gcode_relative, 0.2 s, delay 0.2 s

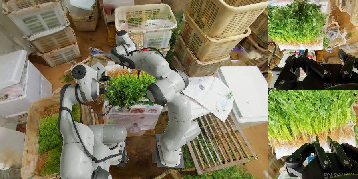R 577 133 301, 0 -1 -100, 6 100 -1, 29. L 348 280 441, 47 -2 -88, -1 100 -3, 88. Camera -183 29 1231, 50 2 -87, 2 -100 -2

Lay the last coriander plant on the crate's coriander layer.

T1 G91 G1 X-0.5 Y-0.9 Z0.1 A0.0 B0.0 C0.0 S27.9
T2 G91 G1 X0.0 Y0.0 Z0.0 A0.0 B0.0 C0.0 S87.6
